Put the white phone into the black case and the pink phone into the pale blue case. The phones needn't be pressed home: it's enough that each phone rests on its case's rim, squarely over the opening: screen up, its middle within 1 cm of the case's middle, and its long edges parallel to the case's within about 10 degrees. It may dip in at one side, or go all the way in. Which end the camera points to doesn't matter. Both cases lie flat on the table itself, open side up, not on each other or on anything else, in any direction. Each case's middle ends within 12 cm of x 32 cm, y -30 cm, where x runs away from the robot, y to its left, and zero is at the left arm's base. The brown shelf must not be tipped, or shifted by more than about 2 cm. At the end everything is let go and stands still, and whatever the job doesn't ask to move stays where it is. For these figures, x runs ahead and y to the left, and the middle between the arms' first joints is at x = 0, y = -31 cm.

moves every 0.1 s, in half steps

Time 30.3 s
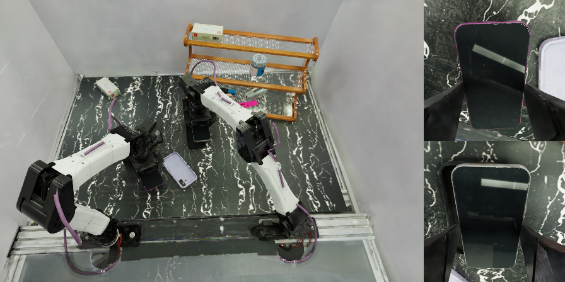C559 R491716399495595532600503507072 L450714347484596524588502548071

R485498496 L566480517507480504490
R487494494 L558480515507478504490
R487488494 L548478513509480506490
R487484493 L550478513509482506490
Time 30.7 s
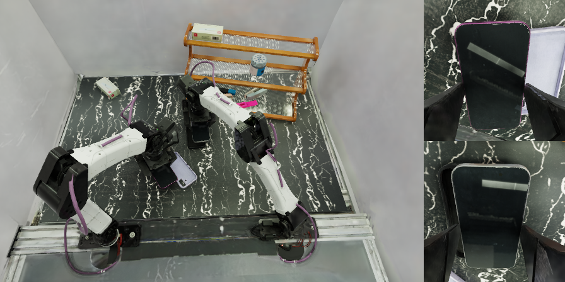C559 R490717399496595531600502507072 L460714349482596523584502555071

R487484493 L549480511507486506490
R487484493 L537480510507486506490
R489486493 L523478508507488506490
R493492494 L515482506507492506490
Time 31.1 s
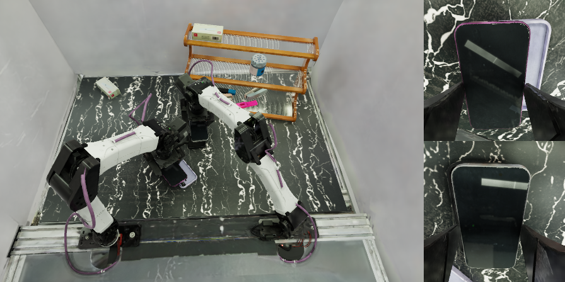C559 R489715398495595532600503507072 L467715351482596523580501559071

L511484505507494506490
R504502499 L511488505507496506490
R503500503 L513490506507496506490
R501500504 L515490506507498506490
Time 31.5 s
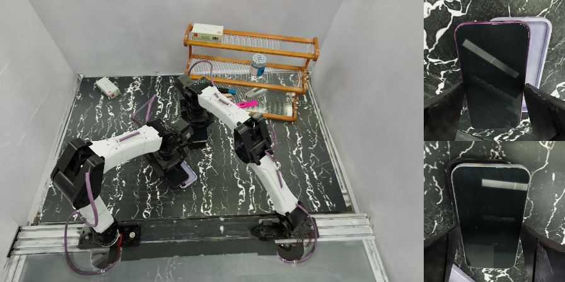C559 R489715397495595531600503507072 L468716350480596522579502561071

L516488508507498504490
L511484511509498504490
L510480511509500504490
L506476510509500504490
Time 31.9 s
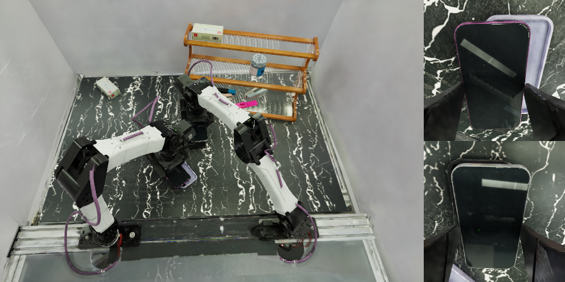C559 R489715398495595532600503507072 L469718350479596521578503562071

L506476510509502504490
L506478510507502504490
L506478510507502504490
L504480507507500504490
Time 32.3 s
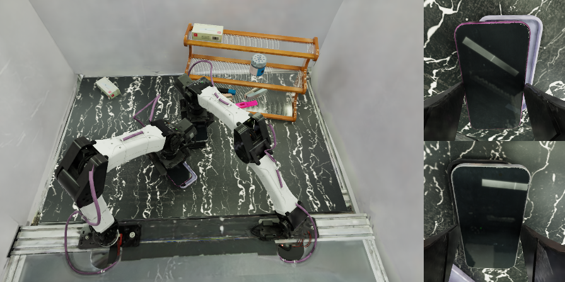C559 R489715398495595532600503507072 L471716352480595524579501562071

L496488501
L491496496
L493498496
L497498497
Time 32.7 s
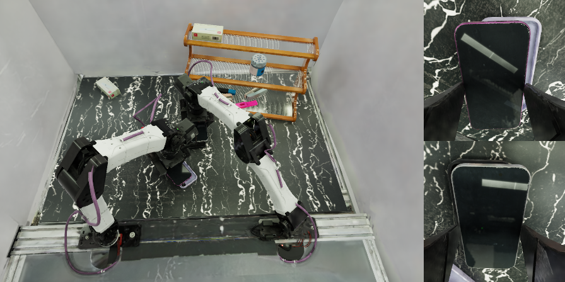C559 R489715398495595532600503507072 L470715352477594525578502562071

hold
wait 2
R491506496 L509504504
R480512491 L514510508501502498490
R480518491500502500490 L524514512
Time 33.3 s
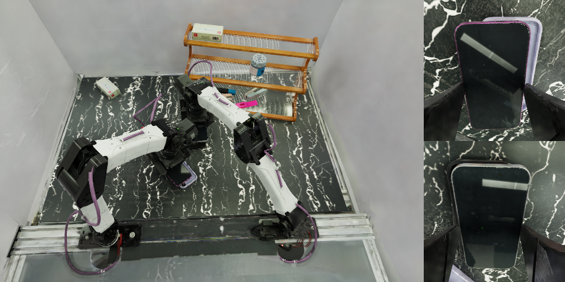C559 R488716398496595531600502507072 L470715352477594525578503562071

R478522490 L529520514501504498490
R481520493 L527522513
R486520498 L522522512
R491520502 L518520511
